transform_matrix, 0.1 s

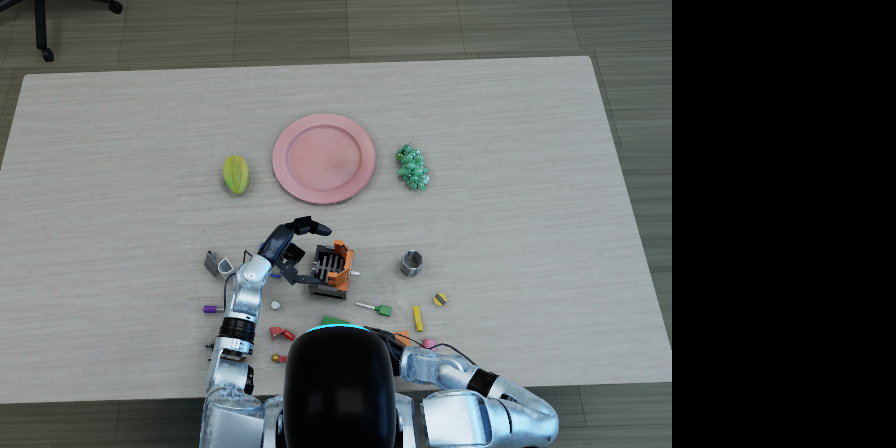R 135 -59 51, -1 -2 -100, -12 99 -1, 6, tips -50 77 116, -46 88 124, -62 41 42. L 319 29 134, -22 -94 -25, 97 -22 -1, 89, tips 13 33 133, 15 135 130, 45 43 58. Camera -10 0 1082, 38 0 -92, -4 -100 -1
right matrix: -0.993 -0.118 -0.008 0.135 -0.118 0.993 -0.015 -0.059 0.009 -0.014 -1.000 0.051; gripper: 0.006; thumb: -0.050 0.077 0.116; index: -0.046 0.088 0.124; middle: -0.062 0.041 0.042
left matrix: 0.044 0.975 -0.220 0.319 0.251 -0.224 -0.942 0.029 -0.967 -0.013 -0.254 0.134; gripper: 0.089; thumb: 0.013 0.033 0.133; index: 0.015 0.135 0.130; middle: 0.045 0.043 0.058

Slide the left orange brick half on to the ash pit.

right matrix: -0.992 -0.128 -0.010 0.133 -0.128 0.992 -0.011 -0.056 0.012 -0.009 -1.000 0.051; gripper: 0.000
left matrix: 0.044 0.975 -0.220 0.319 0.252 -0.223 -0.941 0.029 -0.967 -0.014 -0.256 0.134; gripper: 0.094; index: 0.015 0.135 0.131
